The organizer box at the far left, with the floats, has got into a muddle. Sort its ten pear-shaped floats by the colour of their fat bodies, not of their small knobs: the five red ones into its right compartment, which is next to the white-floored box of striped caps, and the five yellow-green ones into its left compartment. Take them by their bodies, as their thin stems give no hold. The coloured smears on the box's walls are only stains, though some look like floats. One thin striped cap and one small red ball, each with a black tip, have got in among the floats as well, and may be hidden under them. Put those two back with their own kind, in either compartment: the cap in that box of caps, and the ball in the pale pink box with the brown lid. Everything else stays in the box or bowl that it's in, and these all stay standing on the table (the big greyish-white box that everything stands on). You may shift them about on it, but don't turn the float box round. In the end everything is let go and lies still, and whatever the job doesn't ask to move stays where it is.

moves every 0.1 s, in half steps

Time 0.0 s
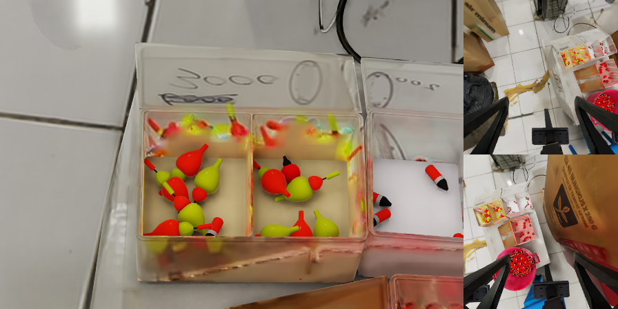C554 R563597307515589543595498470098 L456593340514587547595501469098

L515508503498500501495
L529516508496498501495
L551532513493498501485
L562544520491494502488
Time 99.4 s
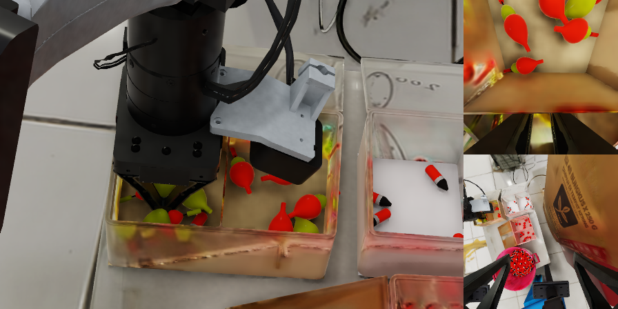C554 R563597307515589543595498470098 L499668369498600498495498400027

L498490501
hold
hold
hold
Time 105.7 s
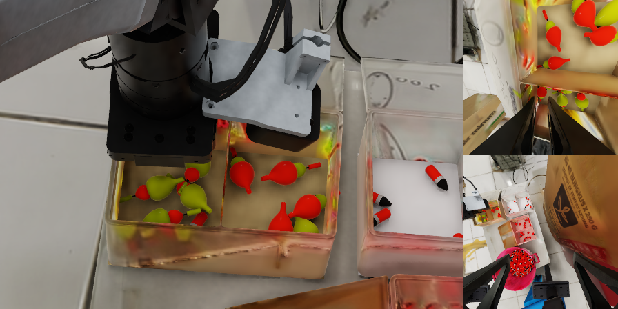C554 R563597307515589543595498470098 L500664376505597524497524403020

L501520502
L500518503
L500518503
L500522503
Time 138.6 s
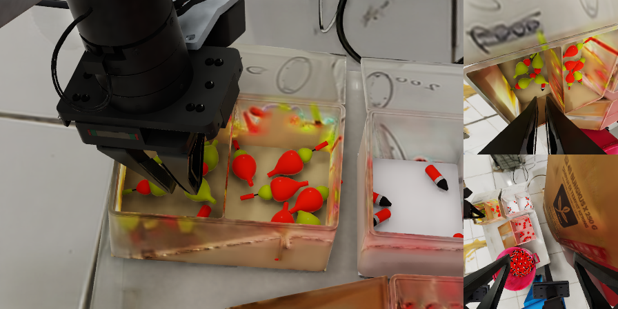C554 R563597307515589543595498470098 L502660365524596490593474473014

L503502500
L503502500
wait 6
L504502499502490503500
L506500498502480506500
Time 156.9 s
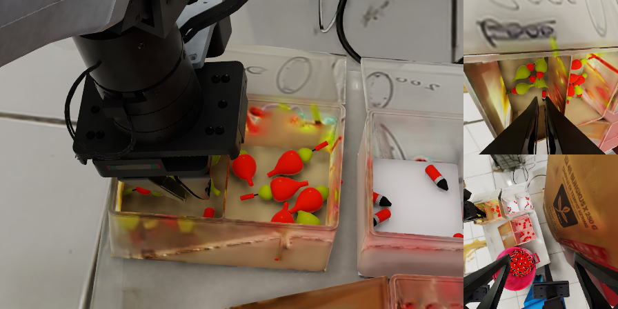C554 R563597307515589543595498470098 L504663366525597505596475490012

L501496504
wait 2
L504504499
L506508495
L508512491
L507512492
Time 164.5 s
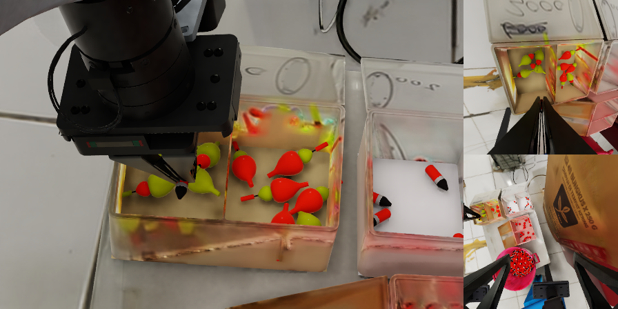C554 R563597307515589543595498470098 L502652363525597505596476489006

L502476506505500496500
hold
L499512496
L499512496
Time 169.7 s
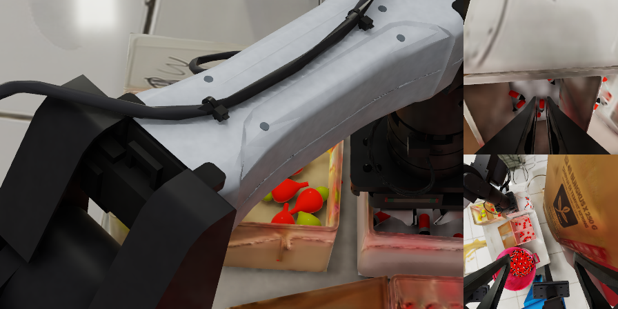C554 R563597307515589543595498470098 L544669366513599510599487494016

hold
hold
hold
hold
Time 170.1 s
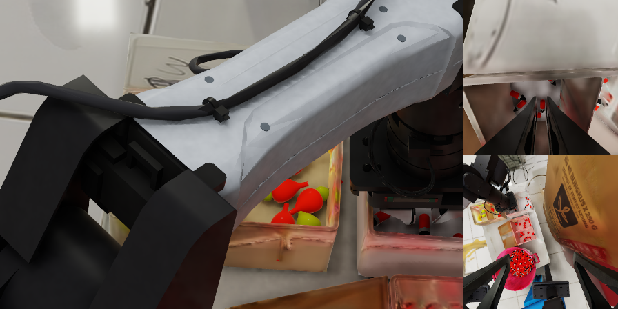C554 R563597307515589543595498470098 L544669366513599511599488494016

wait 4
L499486498
L496472495
L496464495
L493460495
L493458495502500499500
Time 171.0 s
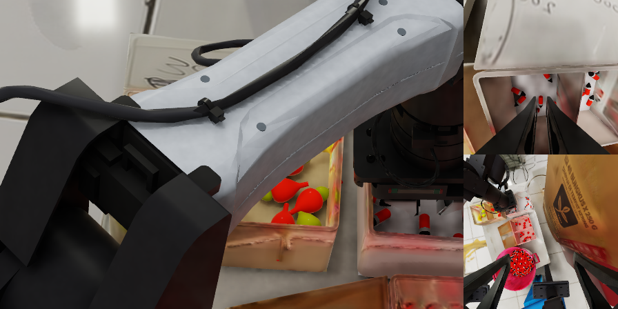C554 R563597307515589543595498470098 L544666366513598511599487494016

L492458493
L491444492503500498500
L490426490505500496500
L487410490506510495505
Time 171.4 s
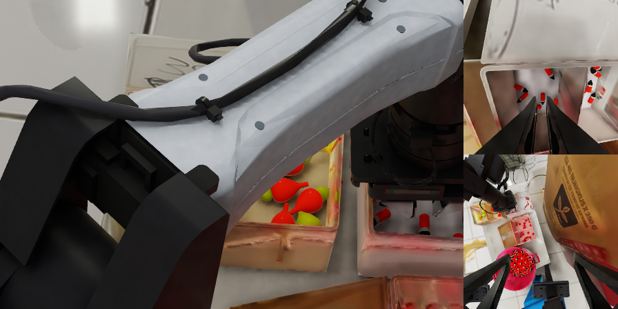C554 R563597307515589543595498470098 L543664365512599510599488494017

L485398491506520495505
L478408492506534498506
L469422494503546500500
L463440491500554503500
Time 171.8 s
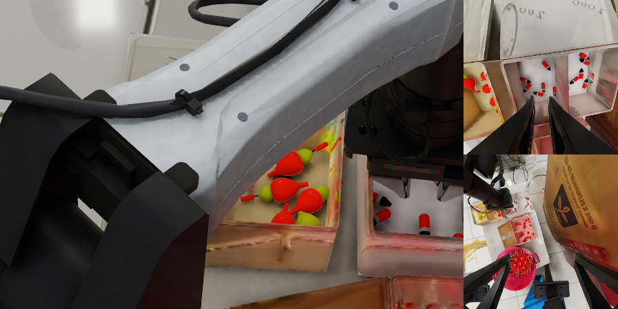C554 R563597307515589543595498470098 L541658364512599509597490480023

L459442494498558501500
L458446498500560500505
L460446498499562498505
L461446495500564497505
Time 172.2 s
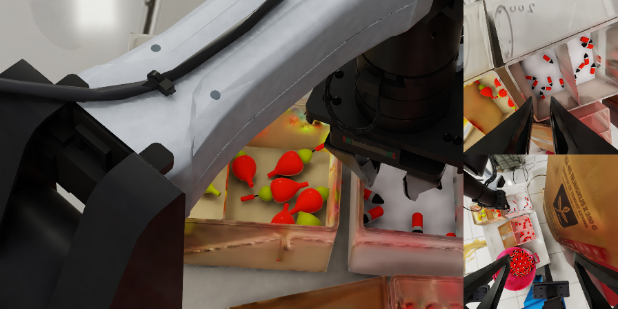C554 R563597307515589543595498470098 L536656364511599504589492455027

L458450492499564498500
L457458493499564498500
L460458491498564497500
L461460490496564495500
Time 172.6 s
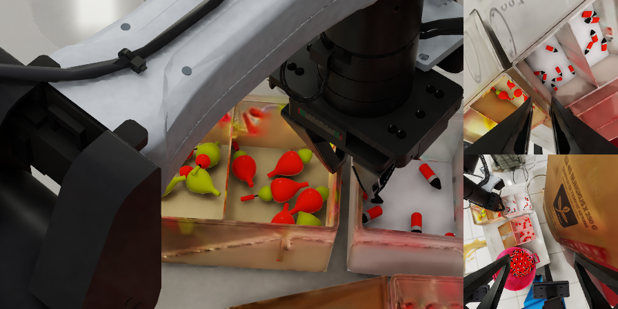C554 R563597307515589543595498470098 L530656365509600499573493432029

L463458488495564494500
L463460488495564491500
L463464488495564491500
L464468487496564488500
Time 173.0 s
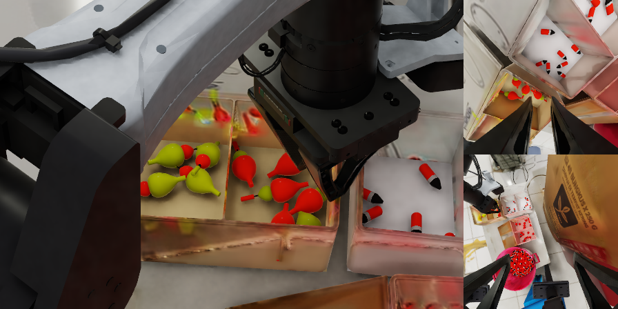C554 R563597307515589543595498470098 L524657364508599493551490415029

L467468488496564488500
L470472488496564485500
L474474493498564484500
L479482489495564484500
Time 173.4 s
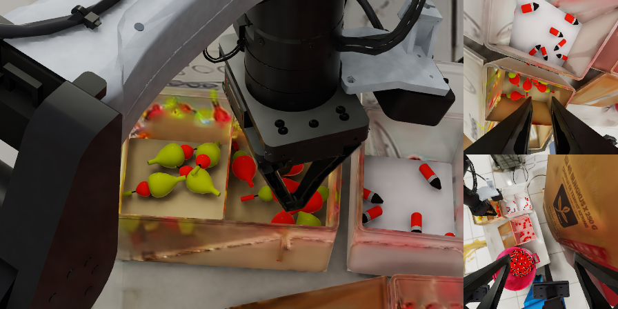C554 R563597307515589543595498470098 L519659364506599487525486404029

L485482491496564482500
L494486489496554482500
L499492486493542485500
L502498486493532488500
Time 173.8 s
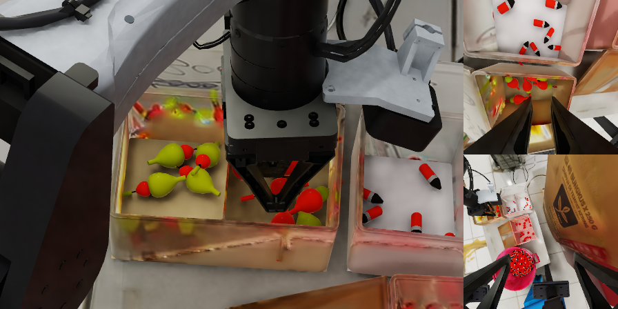C554 R563597307515589543595498470098 L518660364507599485501485401029

L503498488494524489500
L503504488493516491500
L503510488493510491500
L504512489494506492500
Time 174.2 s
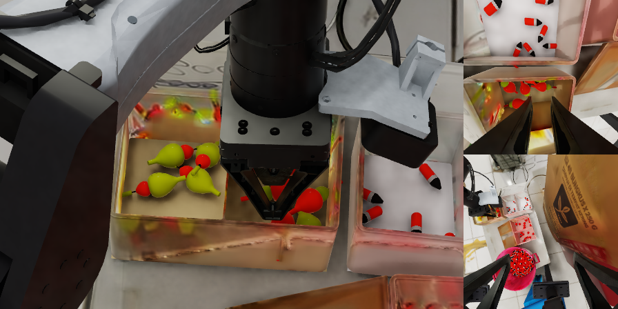C554 R563597307515589543595498470098 L517662363506598483494483402029

L505504491495504491500
L509490495497502490500
L508482497499502488500
L508478497497502490500
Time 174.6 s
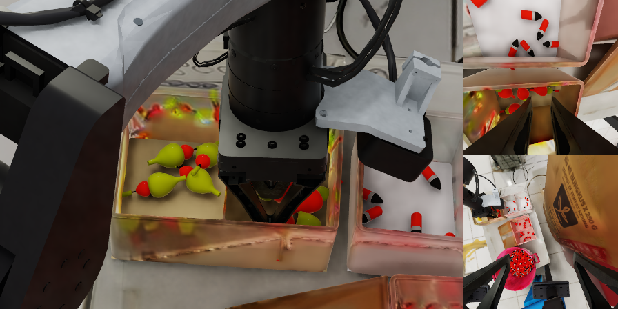C554 R563597307515589543595498470098 L517665363506598482493483402029

L508478494497502490500
L507478492497502490500
L505478493498502491500
L502480496
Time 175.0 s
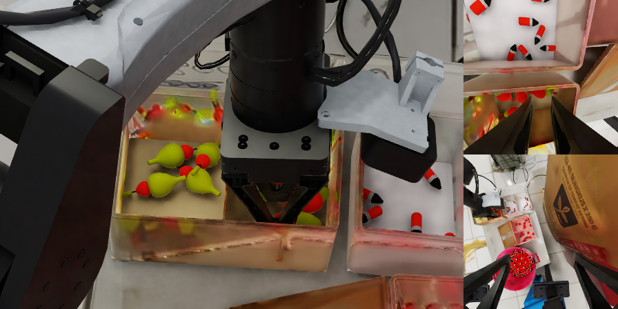C554 R563597307515589543595498470098 L518665362509598481492481402029

L499480498
L498482501
L498488501
hold
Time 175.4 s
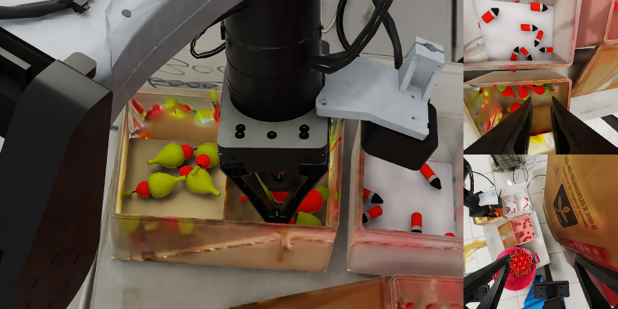C554 R563597307515589543595498470098 L518662362511598481492482402029

hold
hold
L499504498
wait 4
L499504498
hold
L502512499500500503505
L504522499500500503505
L504528499
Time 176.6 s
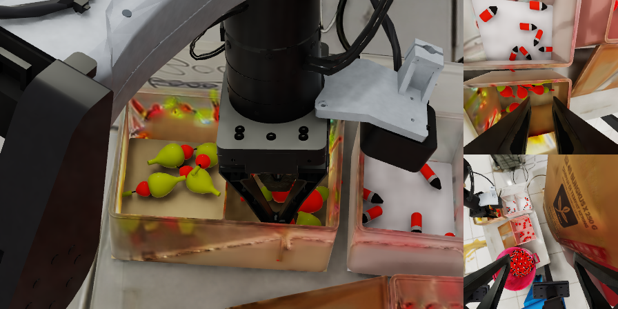C554 R563597307515589543595498470098 L518662362511598481492482402033

L503534500
L505532503
L508522507
L511516511506498498500
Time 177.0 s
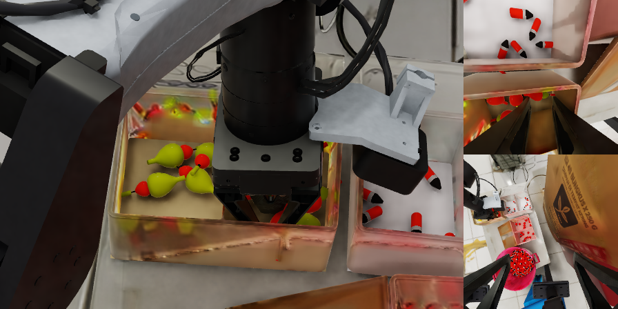C554 R563597307515589543595498470098 L517667361509597479492479402033

L510516510506498498500
L511514507
L509514505
L508510507
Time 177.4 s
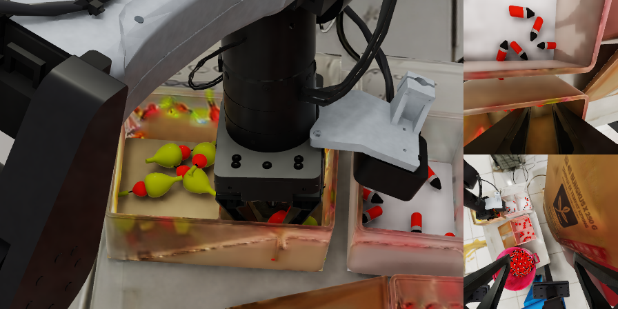C554 R563597307515589543595498470098 L518668361510597479492480402033

L508508507
L508508507
L508508507504498499495
L508508507504498499495
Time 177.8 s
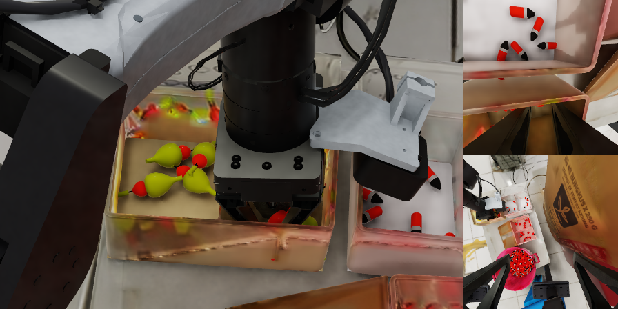C554 R563597307515589543595498470098 L518669361510597480492481402031

L508508507504498499493
L507508502503498500493
L505508503502500499493
L505508503502500499495
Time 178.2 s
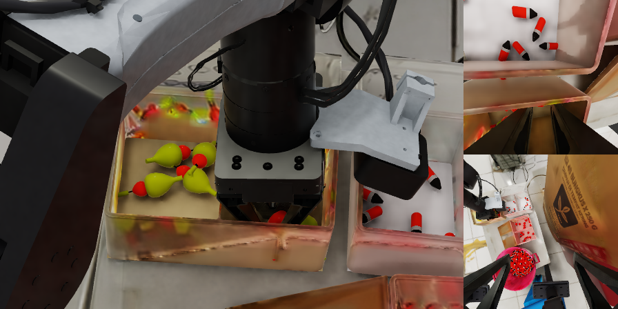C554 R563597307515589543595498470098 L518669361510598480493481402029

L505506503502500499506
L505506503
L504506502
L504506502
L504506502
L504506502
L504506502
L503506500
L504506502
L504506502
L503506500
L504504502
L503506500
L503506500
L502492503
L499480506
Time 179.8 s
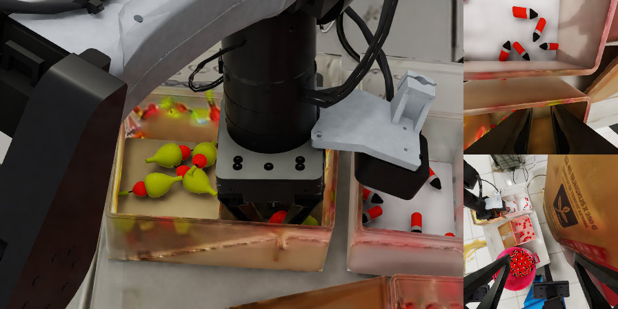C554 R563597307515589543595498470098 L519668361510598481493482402029

L497458510
L489438509502500499500
L475418504502500499500
L463406496500500500500
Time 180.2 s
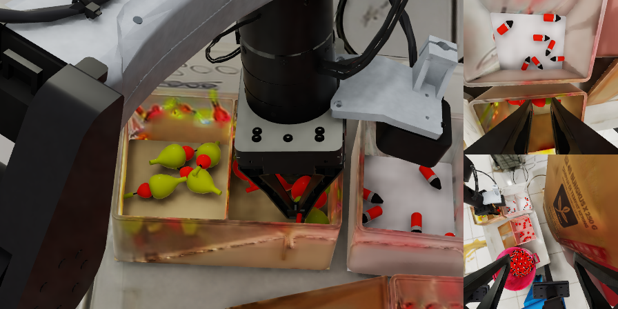C554 R563597307515589543595498470098 L522663365514598487492488401029

L461406493
L464408493500500500500
L461428490
L459454484492500503500
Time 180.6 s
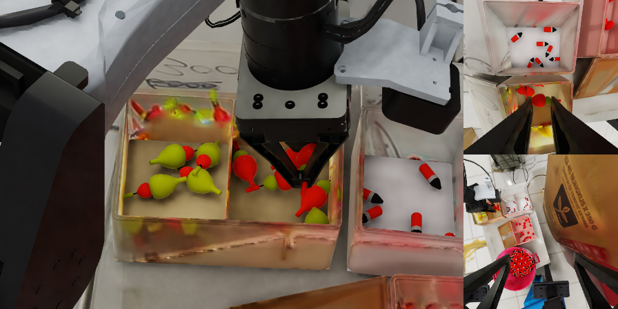C554 R563597307515589543595498470098 L522656366516598489491491401029

L462458484494500502500
L466458486
L469458486
L471452489
